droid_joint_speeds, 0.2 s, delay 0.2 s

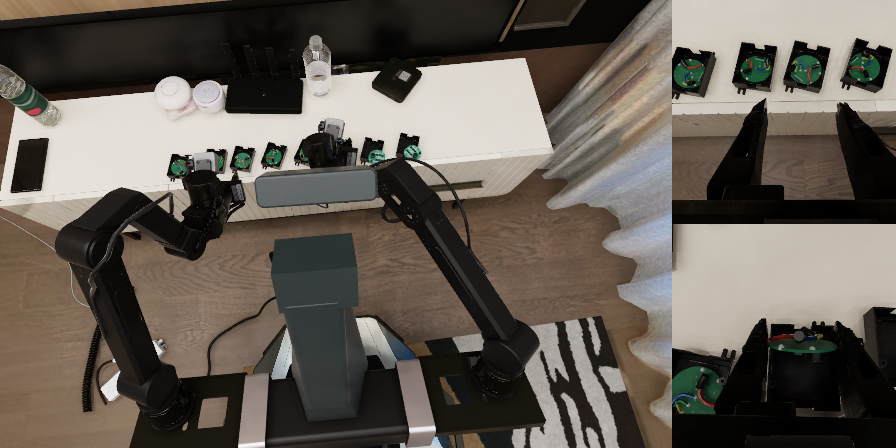R joints 39 140 -101 -29 -55 17, 532 -66 198, 84 -26 -49, -30 -96 0, 41. L joints -25 101 -34 -61 25 -3, 427 213 262, 82 0 -57, 0 -100 0, 50. Camera 33 -22 1073, 30 -1 -95, -9 -100 -1

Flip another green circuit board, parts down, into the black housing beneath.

[-0.02, 0.08, -0.04, -0.04, 0.02, 0.00, 0.64, 0.00, 0.00, 0.00, 0.00, 0.00, 0.00, 0.49]
